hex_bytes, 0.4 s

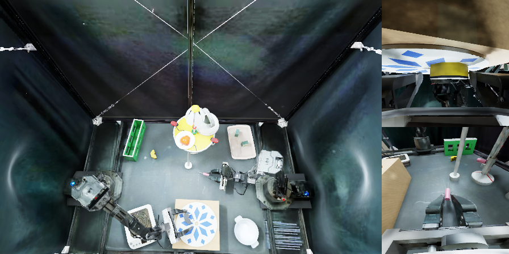R 108 1212 284, -94 30 18, 19 1 98, 13. L -2 1139 49, 79 54 29, -34 -1 94, 67. Camera 1250, 1 90 43, 100 -1 0

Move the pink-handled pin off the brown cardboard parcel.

76D83B8247E880781BFFF8007FD800808812805000
